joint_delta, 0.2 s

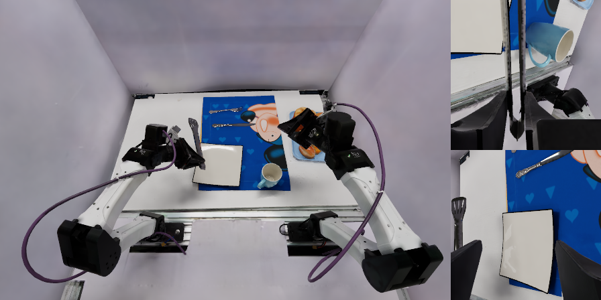R joints 9 56 52 -21 -14 46, 306 -187 277, 82 39 -41, -4 -69 -72, 68. L joints -13 63 49 -37 33 -49, 231 133 195, 40 -66 -64, 23 -61 76, 14. Camera -122 23 863, 51 2 -86, 0 -100 -2

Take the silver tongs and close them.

R530513401715490651496 L441544452743552371486
